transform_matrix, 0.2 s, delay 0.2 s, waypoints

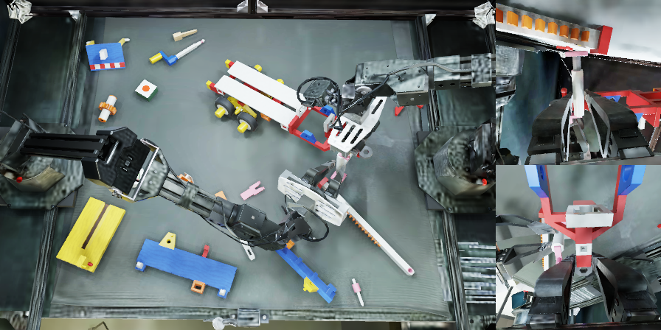R 13 -216 120, -10 -13 -99, 81 -59 0, 19. L -19 -181 83, 75 -60 -29, 57 80 -20, 15. Camera -362 5 993, 35 0 -93, 1 -100 0
right matrix: 0.582 0.807 -0.102 0.013 0.796 -0.590 -0.134 -0.216 -0.168 -0.003 -0.986 0.120; gripper: 0.019
left matrix: -0.347 0.565 0.748 -0.019 0.016 0.801 -0.598 -0.181 -0.938 -0.196 -0.287 0.083; gripper: 0.015

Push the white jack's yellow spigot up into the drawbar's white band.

right matrix: 0.576 0.811 -0.100 0.013 0.798 -0.585 -0.146 -0.217 -0.177 0.005 -0.984 0.118; gripper: 0.000
left matrix: -0.336 0.555 0.761 -0.008 0.021 0.812 -0.583 -0.177 -0.941 -0.180 -0.285 0.075; gripper: 0.000
